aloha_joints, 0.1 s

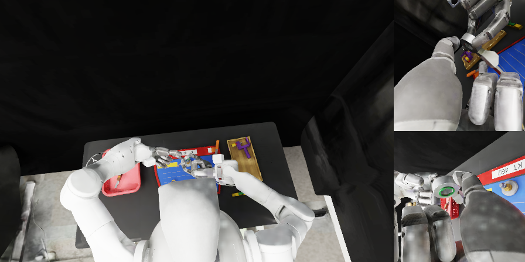R joints 38 -39 35 99 116 -37 -11, 425 14 232, 84 53 -9, 49 -83 -28, 38, tips -52 -71 198, -49 -119 198, -26 -77 96, -8 -80 90, 10 -87 79. L joints 112 -34 -50 78 36 27 -27, 428 53 230, -36 -93 1, 1 -1 -100, 54, tips -53 64 196, -51 127 197, -25 79 99, -6 81 93, 14 87 83. Camera 62 -8 1295, 43 -3 -90, -9 -100 -1
[1.949, -0.598, -0.879, 1.369, 0.635, 0.475, -0.473, 0.56, -0.053, 0.064, 0.196, -0.051, 0.127, 0.197, -0.025, 0.079, 0.099, -0.006, 0.081, 0.093, 0.014, 0.087, 0.083, 0.663, -0.681, 0.609, 1.734, 2.031, -0.642, -0.188, 0.40, -0.052, -0.071, 0.198, -0.049, -0.119, 0.198, -0.026, -0.077, 0.096, -0.008, -0.080, 0.090, 0.010, -0.087, 0.079]

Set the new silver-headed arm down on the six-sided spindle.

[1.951, -0.592, -0.895, 1.358, 0.510, 0.515, -0.398, 0.58, -0.053, 0.065, 0.196, -0.051, 0.127, 0.197, -0.025, 0.079, 0.099, -0.006, 0.081, 0.093, 0.014, 0.087, 0.083, 0.685, -0.685, 0.562, 1.754, 1.772, -0.556, -0.168, 0.00, -0.052, -0.071, 0.198, -0.049, -0.119, 0.198, -0.026, -0.077, 0.096, -0.008, -0.080, 0.090, 0.010, -0.087, 0.079]
